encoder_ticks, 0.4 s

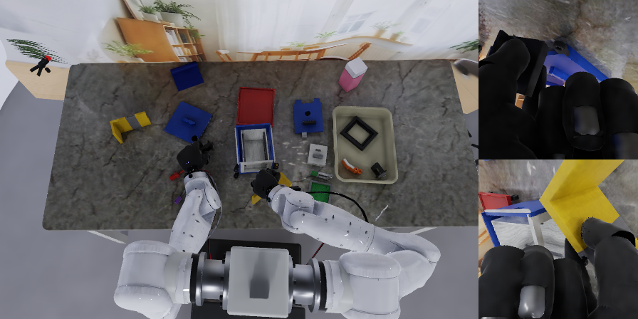R joints -71 -46 25 -127 -97 -11 46, 321 -52 114, 17 -20 -96, -74 -67 1, 9, tips -3 -135 206, 2 -143 192, -25 -123 111, 3 -113 108, 6 -116 93. L joints 102 -83 -74 -93 58 32 18, 460 186 58, 66 -56 -50, 67 74 6, 10, tips 24 145 192, 30 158 181, -4 137 98, 19 125 96, 23 129 78. Camera -14 32 1277, 34 2 -94, 4 -100 0
1238,1525,2334,601,945,1920,2575,9,-3,-135,206,2,-143,192,-25,-123,111,3,-113,108,6,-116,93,3214,1102,1202,990,2703,2416,2248,10,24,145,192,30,158,181,-4,137,98,19,125,96,23,129,78

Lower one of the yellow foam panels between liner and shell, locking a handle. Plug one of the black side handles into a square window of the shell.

1255,1518,2318,528,935,1872,2582,0,-3,-135,206,2,-143,192,-25,-123,111,3,-113,108,6,-116,93,3216,1152,1191,916,2669,2414,2120,0,24,145,192,30,158,181,-4,137,98,19,125,96,23,129,78
